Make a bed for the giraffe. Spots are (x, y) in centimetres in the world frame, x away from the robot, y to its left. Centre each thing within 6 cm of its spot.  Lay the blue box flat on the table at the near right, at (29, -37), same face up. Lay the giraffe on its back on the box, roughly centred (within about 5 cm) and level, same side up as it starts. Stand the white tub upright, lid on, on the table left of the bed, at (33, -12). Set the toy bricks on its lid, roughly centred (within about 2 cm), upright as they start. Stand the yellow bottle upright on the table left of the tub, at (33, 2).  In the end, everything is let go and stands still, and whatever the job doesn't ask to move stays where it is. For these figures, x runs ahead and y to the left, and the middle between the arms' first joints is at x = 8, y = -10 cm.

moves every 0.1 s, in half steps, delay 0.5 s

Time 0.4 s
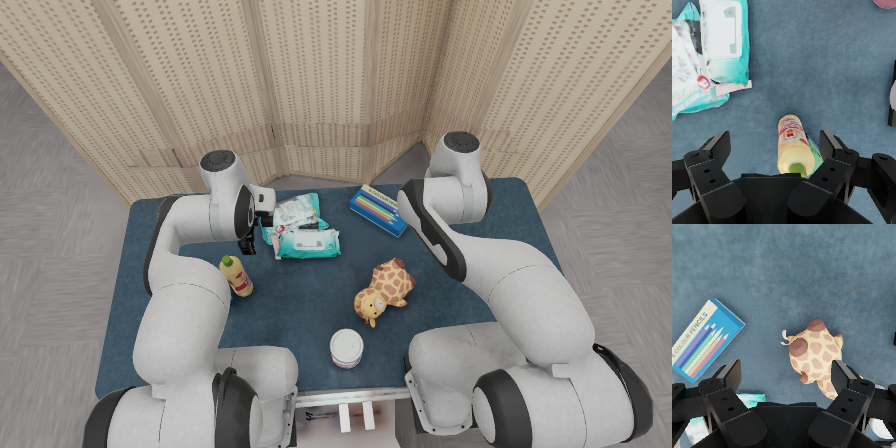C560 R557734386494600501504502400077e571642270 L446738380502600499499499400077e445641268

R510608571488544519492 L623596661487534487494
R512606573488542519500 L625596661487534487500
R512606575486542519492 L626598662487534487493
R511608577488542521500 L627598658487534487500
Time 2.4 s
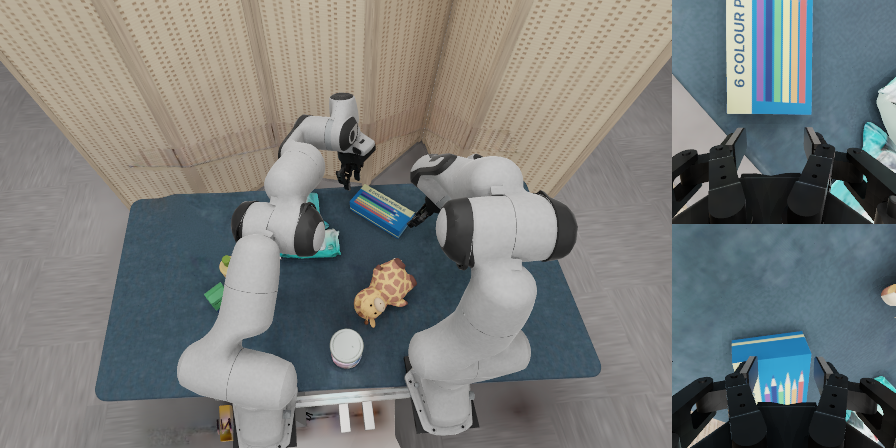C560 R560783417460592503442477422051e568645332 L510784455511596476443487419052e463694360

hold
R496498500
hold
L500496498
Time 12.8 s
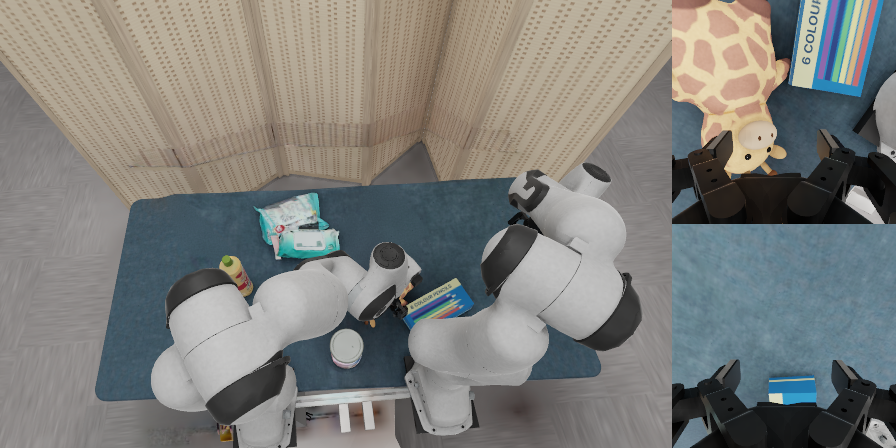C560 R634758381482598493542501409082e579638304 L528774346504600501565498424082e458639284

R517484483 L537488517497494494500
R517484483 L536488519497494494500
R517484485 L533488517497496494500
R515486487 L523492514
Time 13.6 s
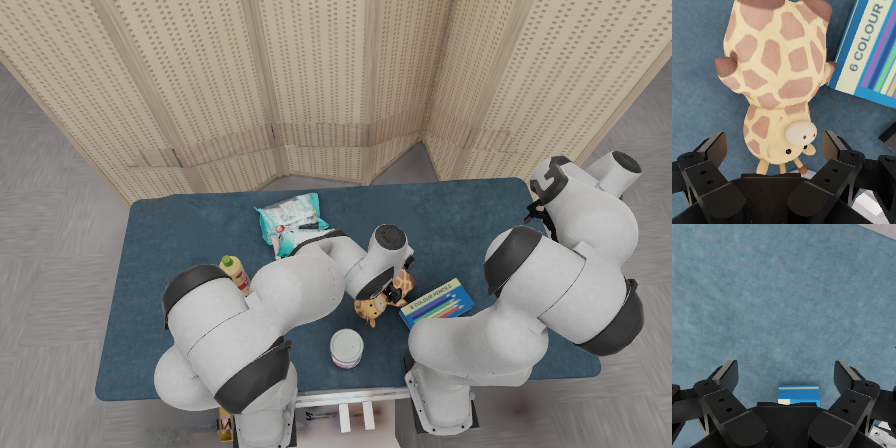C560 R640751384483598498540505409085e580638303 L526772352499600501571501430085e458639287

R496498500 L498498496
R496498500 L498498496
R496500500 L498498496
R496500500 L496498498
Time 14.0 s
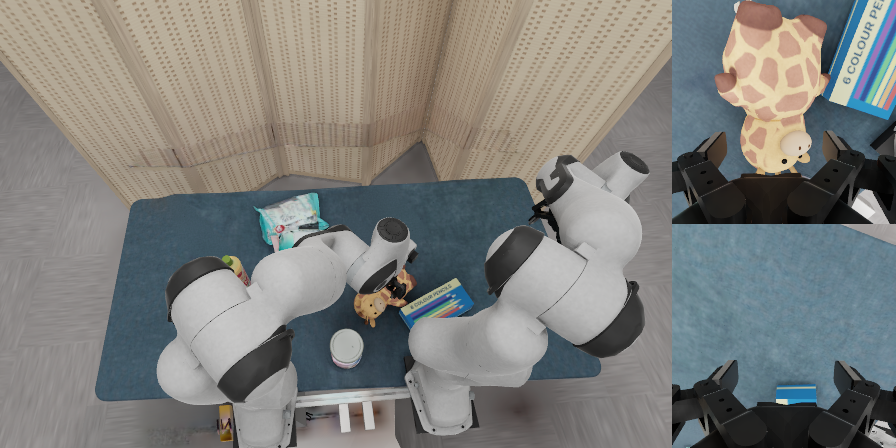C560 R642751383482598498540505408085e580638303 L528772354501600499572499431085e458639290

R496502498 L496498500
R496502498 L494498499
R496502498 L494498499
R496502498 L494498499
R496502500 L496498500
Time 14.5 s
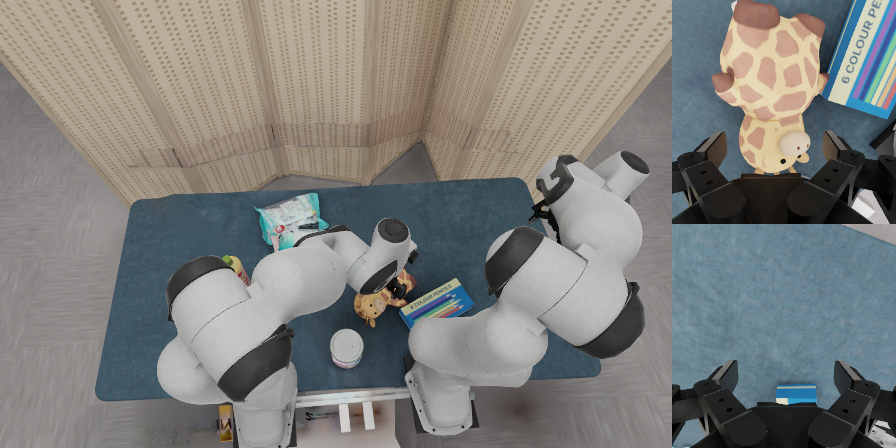C560 R642750383483598498540506408085e580638303 L528772353500600499572499430085e458639290

hold
hold
hold
hold
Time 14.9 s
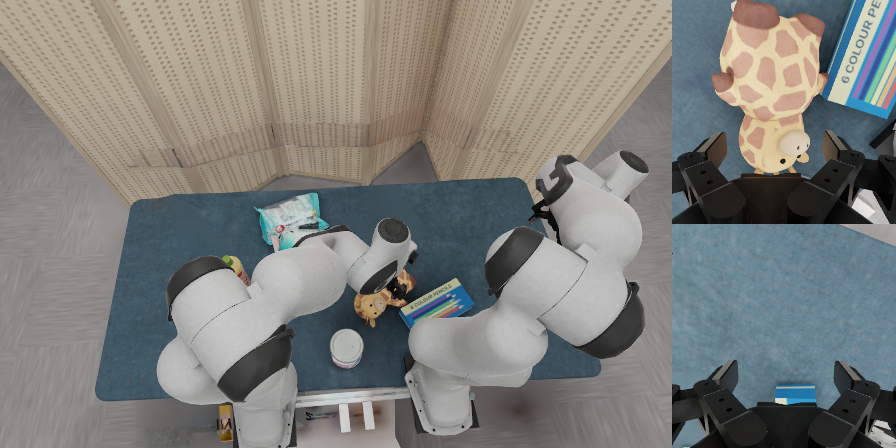C560 R641750383483598498541505409085e580638303 L528772353500600499572499430085e458639290

hold
hold
L500522500
L500544500
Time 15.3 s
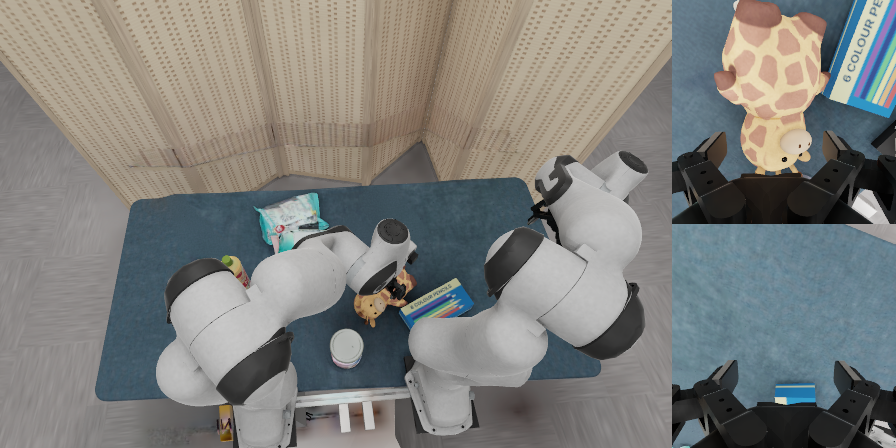C560 R641750383483598498541505409085e580638302 L528771353500600500572500430085e458639289

L500566500
L506584503
L510582503
L514576505
L515566507497498494500
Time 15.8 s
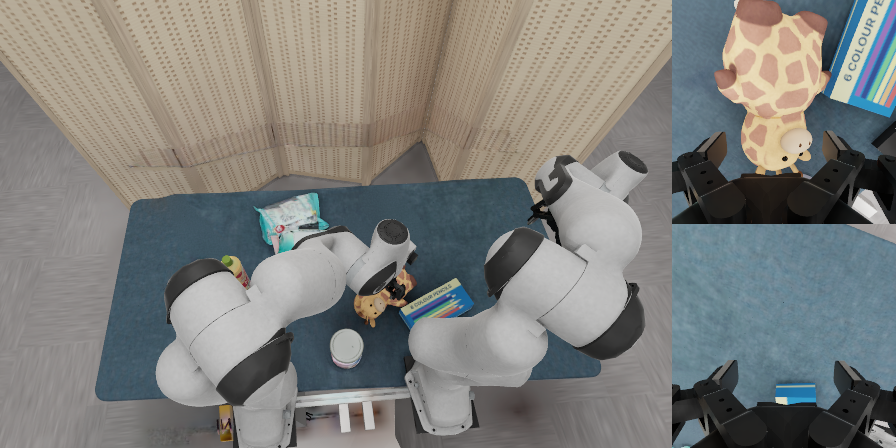C560 R641750383483598498540505409085e580638302 L527772353499600500572501430085e458639290

L515558509497498494500
L515554507499500494500
L517552508499500494500
L520538506497500494500
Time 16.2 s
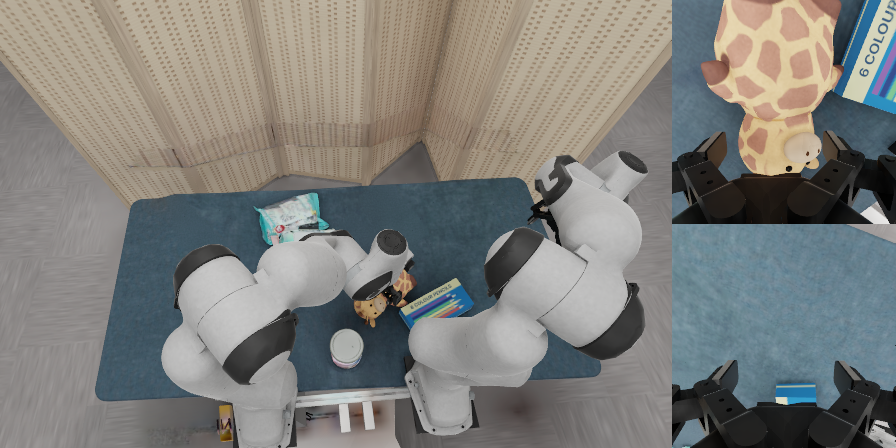C560 R641750383483598498540505409085e580638302 L525782352497600501571503430085e460641298

L518528504496500496500
L518518506497498494500
L520512506
L520510506
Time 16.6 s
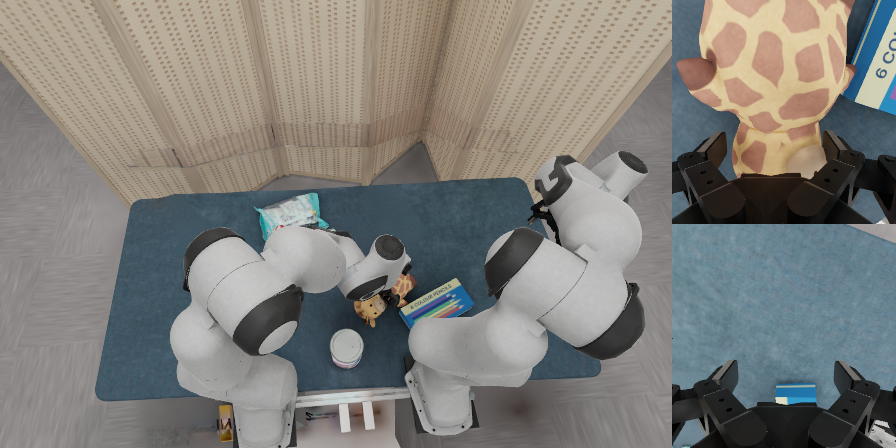C560 R641750383483598498540505409085e580638302 L525788353498600502572503430085e461642306

L520510504
L518510504
L512508503
L508504503
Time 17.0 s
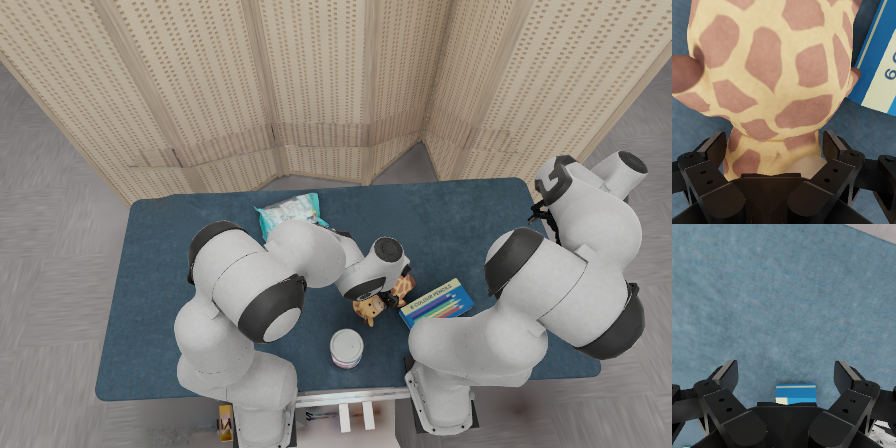C560 R641750383483599498540505409085e580638302 L525791353498600501572502430085e461644310

hold
hold
L498498502
L496496502
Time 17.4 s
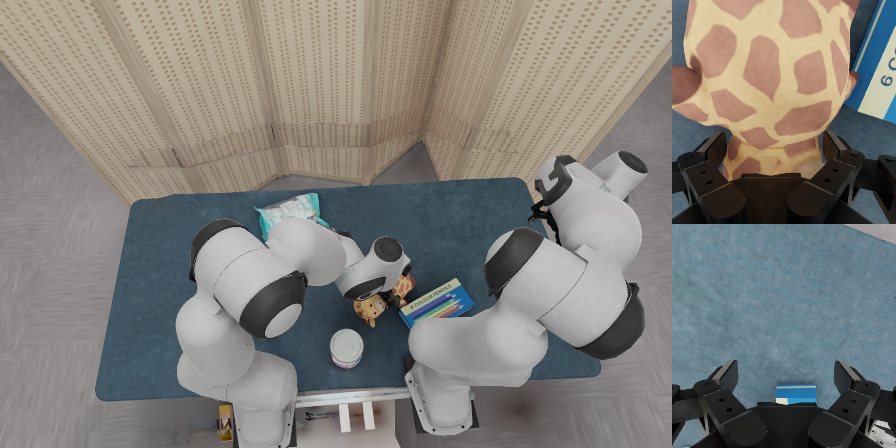C560 R641750383483599498540505409085e580638302 L527792353500600500572500431085e462644311

L496496502
L496496502
L496496502
L496496502
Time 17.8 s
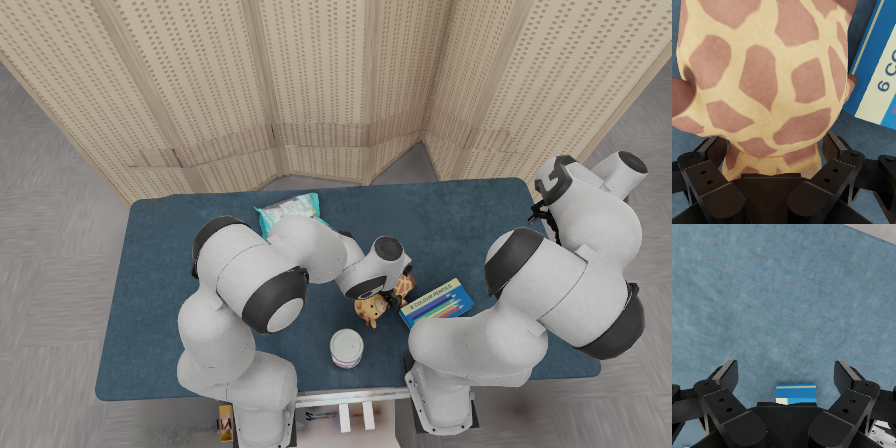C560 R641750383483599498540505409085e580638302 L528792353501600500572499431085e462645313

L496496502
L496496502
L496496502
L496498500
L496498500
L496500498
L496500498
L496502498
L496502498
L496500498500502502460
L498500498500502502460
L498500498500502502460
L498502498500502502460
L498504496498500502460
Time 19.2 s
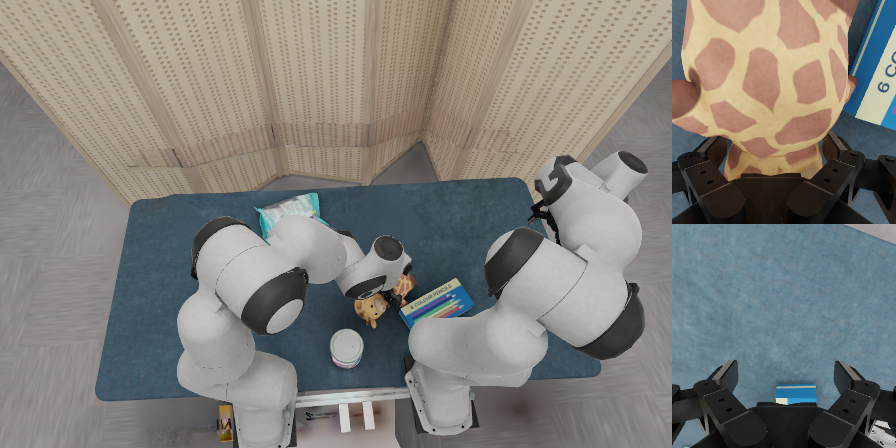C560 R641750383483599498540505409085e580638302 L528792354501600500572500431085e462645312

L498504496498500502460
L498504496
L498504496
L498504496
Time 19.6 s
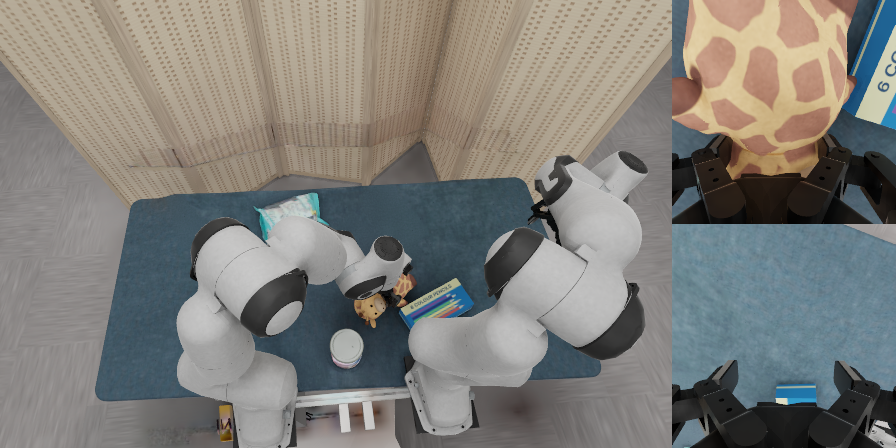C560 R641750383483599498540505409085e580638302 L528791354501600501572500431071e462644312

L498504496
L498504496
L498504498
L500504498
L500504498
L500504498
L500504498
L500504498
L502504498
L495480508
L489458515
L488422521
L490388525
L541382514506510497490
L587390495510518495490
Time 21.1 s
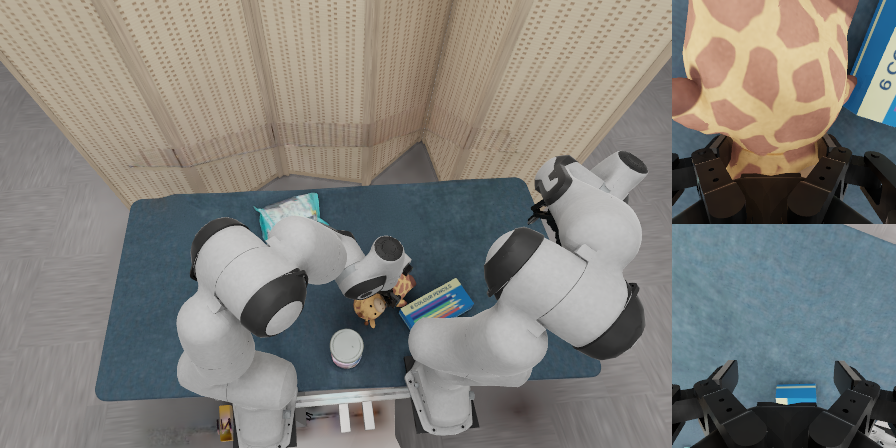C560 R641750383483599498540505409085e580638302 L527792354500600500572500431071e461644311

L633412471510524495490
L660434456505528492490
L675450451503528492490
L681460453501528492490
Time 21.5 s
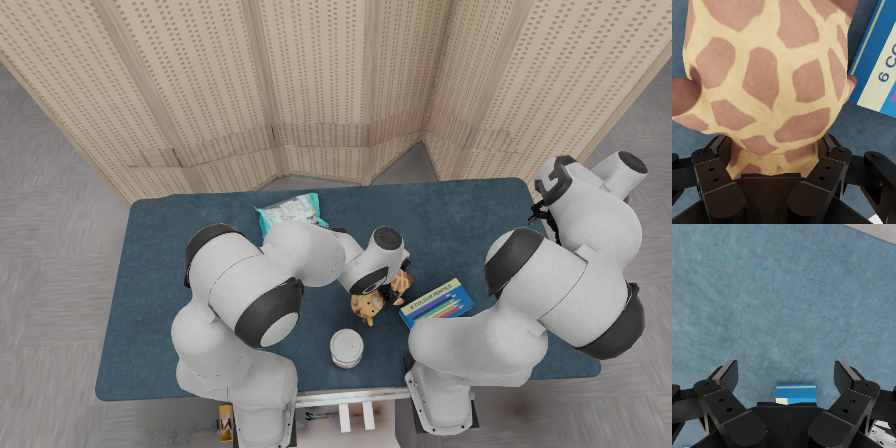C560 R641750383483599498540505409085e580638302 L525784355497600495572499431071e460642305

L670476463501524494490
L657488467499520494490
L618516482497510494490
L583536493497504494490
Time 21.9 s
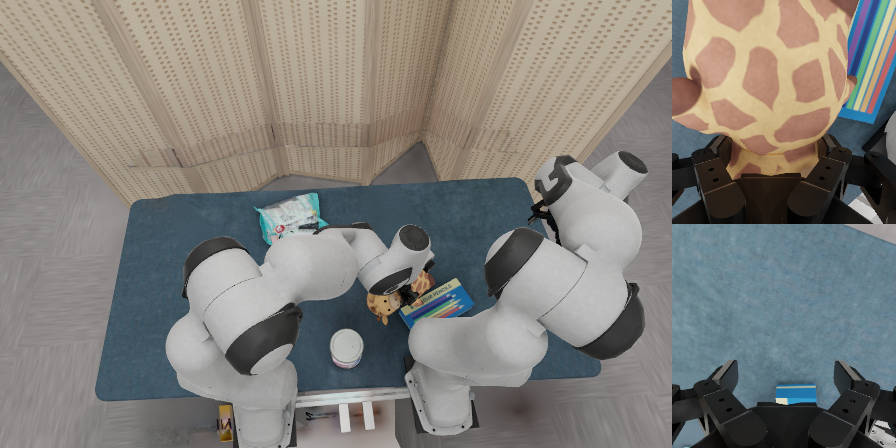C560 R641750383483599498540505409085e580638302 L542773348497600500561502421071e462642301

L550542504497498494490
L535538511499498494490
L533528513501498492490
L535520511503498490490
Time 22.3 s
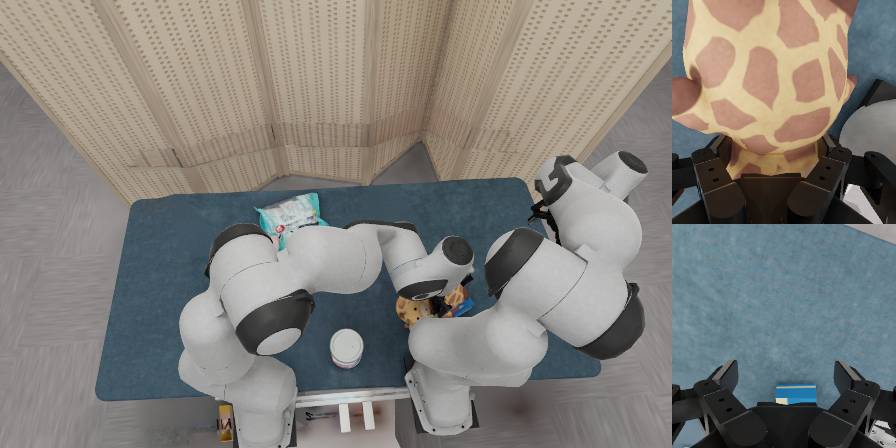C560 R641750383483599498540505409085e580638302 L562771341497600501551502414071e467645309

L535510509505498490490
L534508507503498490490
L534508507503496488490
L534506507501496488490
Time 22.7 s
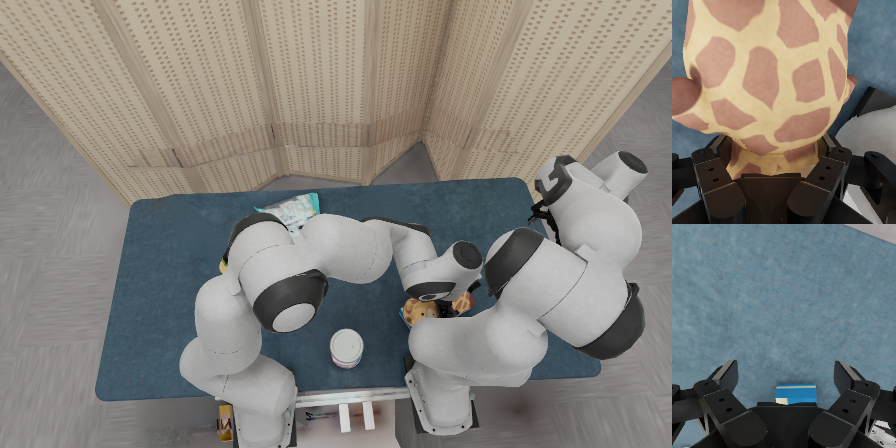C560 R641750383483599498540505409085e580638302 L564778341495600498550501413071e471649316

L532506507501498488490
L532506507501498490490
L532506507501498490490
L532506507501498490490
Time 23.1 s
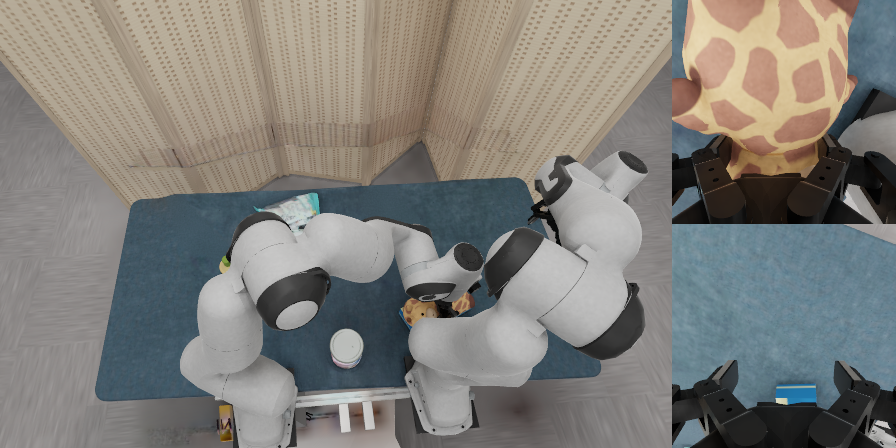C560 R641750383483599498540505409085e580638302 L564779341495600499550502413071e472650317

L516500503501498490490
L500496500501498490490
L500496500501498490514
L500496500501498490514
L502496500501498490514
L506492503501498490507
L510488503503498490500
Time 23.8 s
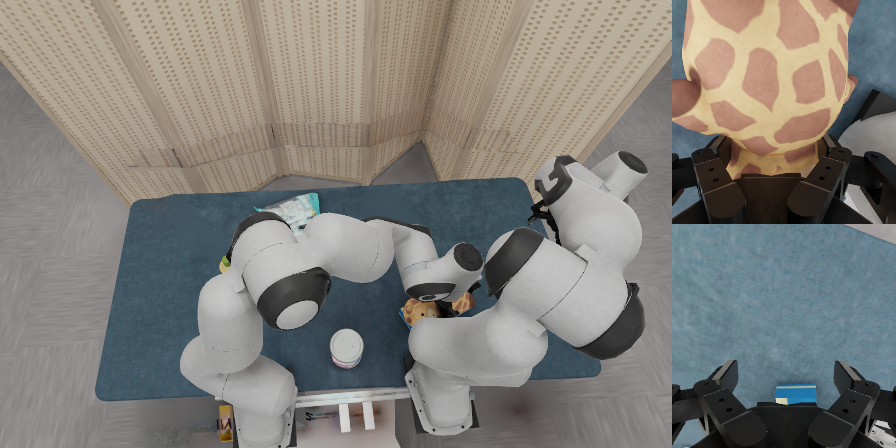C560 R641750383483599498540505409085e580638302 L564779341495600499550502413071e472650317

L508486503503500492500
L506488503
L502492500
hold
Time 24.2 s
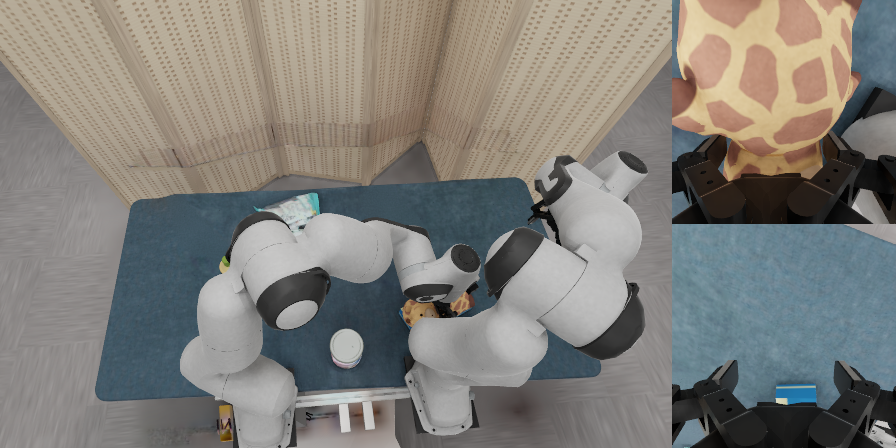C560 R641750383483599498540505409085e580638302 L564780341497600499551501414085e472649316

hold
hold
L502476498
L504450500
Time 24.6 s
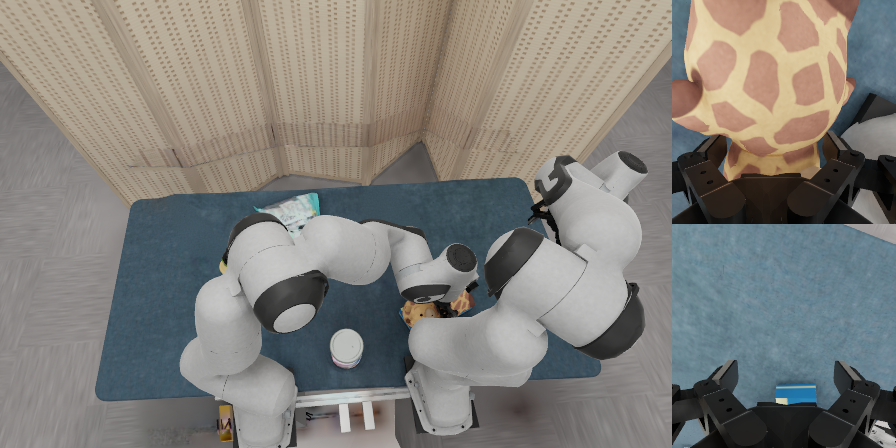C560 R641750383483599498540505409085e580638302 L564778341500600500551500414085e471649315

L502408500
L496374502
L472356500501498506500
L450352500499496508500
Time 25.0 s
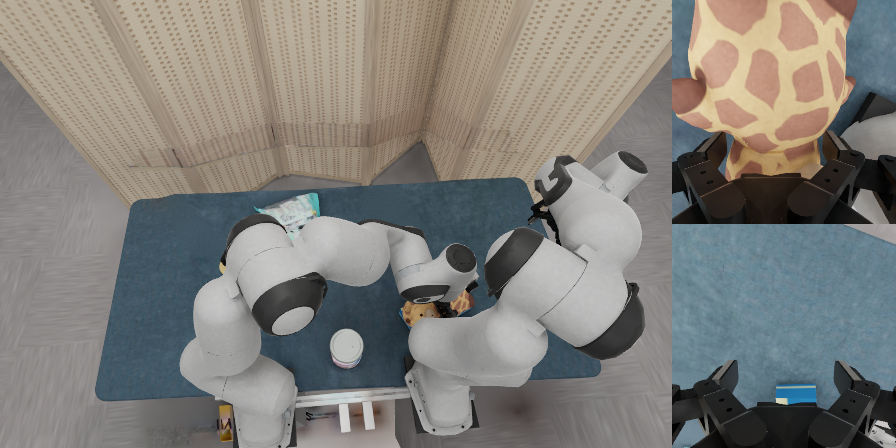C560 R641750383483599498540505409085e580638302 L564778341500600500551500414085e470648313

L400380495489478515500
L358408492478462520500
L322450487472452524500
L305482483470448523500
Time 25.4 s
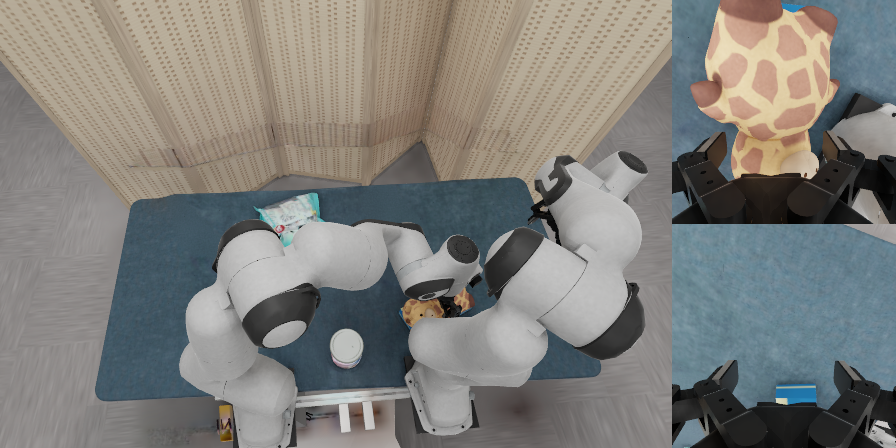C560 R641750383483599498540505409085e580638302 L565765341503600499551497414085e466644305

L307512457468444525500
L315532432466442525500
L342552396464440527500
L364564374464438527500
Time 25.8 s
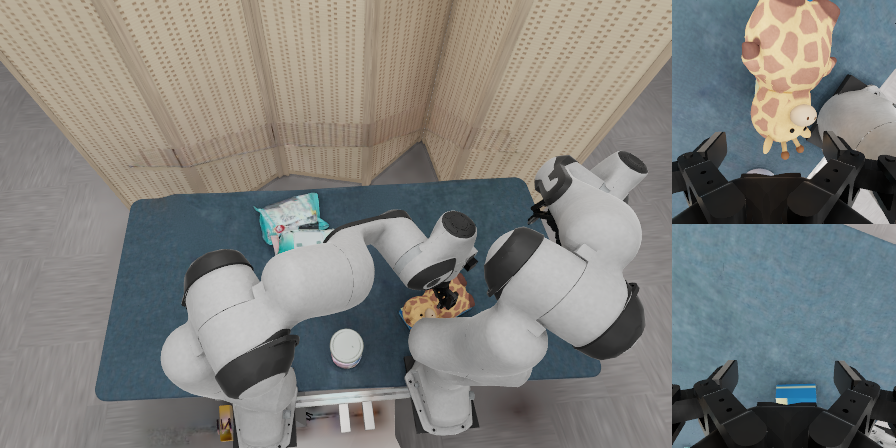C560 R641750383483599498540505409085e580638302 L547749341496599487567493426085e459640287

L392576354464438527500
L409582346466440527500
L425582345468444527500
L435580346470448527500
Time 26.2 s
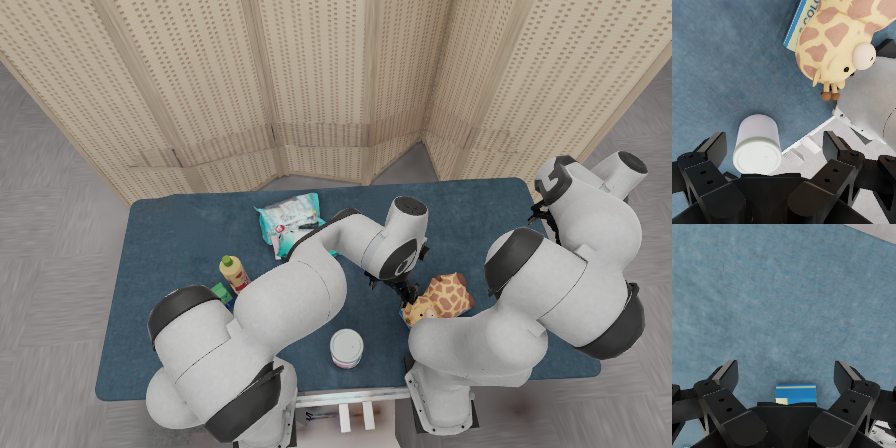C560 R641750383483599498540505409085e580638302 L524753335493595470584489446085e455639276

L451566371476460524500
L463552398482468521500
L479530438491480515500
L493514465495490510500
